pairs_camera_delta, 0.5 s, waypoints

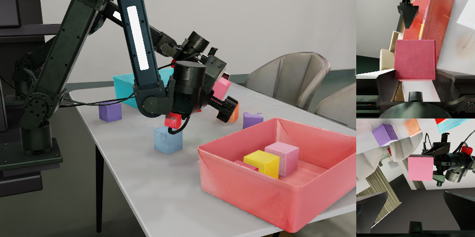R 81 -70 948, 40 -23 89, -82 -52 24, 96. L 107 -94 1076, 48 56 -67, -41 82 39, 49. Camera 415, 0 -95 -31

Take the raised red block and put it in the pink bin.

R: position x=+2 y=-5 z=+7 rotation rx=+0.2 ry=+1.0 rz=-0.3 grip=+1 | L: position x=+8 y=+0 z=-22 rotation rx=-5.5 ry=-0.8 rz=+2.0 grip=-43
